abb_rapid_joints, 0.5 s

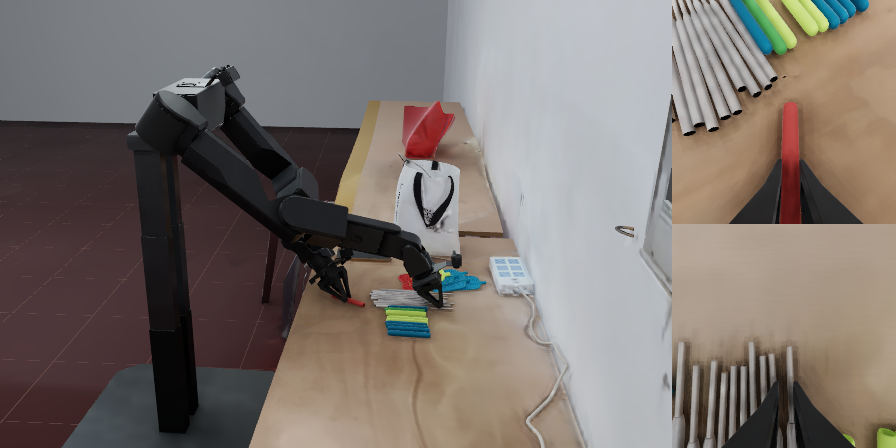R joints -53 3 44 -27 -43 -17 44, 661 -137 20, 47 1 -88, 0 -100 -1, 11. L joints 39 -3 -91 80 54 51 -27, 417 -119 14, 61 -35 -71, -49 -87 1, 13. Camera 573 -1763 821, -10 93 -34, 99 11 0
T_ROB_R: MoveAbsJ [-52.6,2.7,44.4,-27.4,-42.7,-16.8,44.4], vmax, fine, tool0;
T_ROB_R: g_MoveTo 10.6;
T_ROB_L: MoveAbsJ [39.4,-3.0,-90.8,79.7,54.3,51.2,-27.3], vmax, fine, tool0;
T_ROB_L: g_MoveTo 12.6;

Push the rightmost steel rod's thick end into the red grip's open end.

T_ROB_R: MoveAbsJ [-52.6,2.8,44.6,-27.5,-42.5,-17.0,44.5], vmax, fine, tool0;
T_ROB_R: g_MoveTo 10.4;
T_ROB_L: g_MoveTo 8.1;
